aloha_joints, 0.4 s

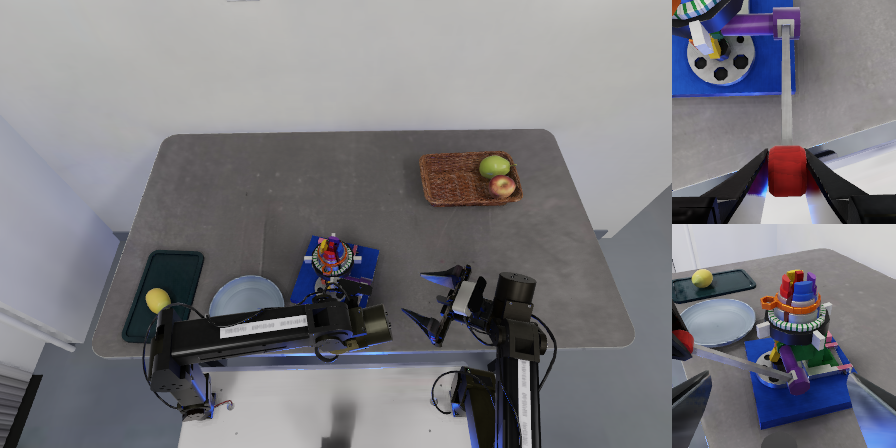R joints -13 34 41 -53 -65 -46, 174 -183 245, 47 82 -32, 87 -50 0, 83. L joints -80 100 94 -71 -24 -62, 131 -45 191, 40 -13 -91, -27 -96 1, 19. Camera -121 -34 986, 53 2 -85, -1 -100 -3
[-1.395, 1.751, 1.643, -1.244, -0.424, -1.085, 0.23, -0.233, 0.598, 0.714, -0.921, -1.134, -0.802, 0.98]

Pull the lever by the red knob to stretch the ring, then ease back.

[-1.404, 1.758, 1.616, -1.297, -0.309, -1.097, 0.00, -0.233, 0.598, 0.714, -0.921, -1.134, -0.802, 0.99]
